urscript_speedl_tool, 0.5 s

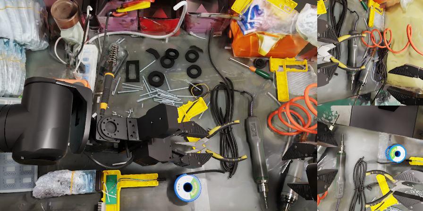R 269 544 64, -20 98 7, -11 -10 99, 44. L 100 590 126, 79 61 9, 11 1 -99, 39. Camera 749, 0 94 35, 100 0 0

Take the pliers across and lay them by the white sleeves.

speedl(in_tool([0.000, 0.000, 0.000, 0.00, 0.00, 0.00]), a=5) # right
rq_move(151) # right
speedl(in_tool([-0.258, -0.086, -0.164, 0.28, -0.24, -0.31]), a=5) # left
rq_move(255) # left
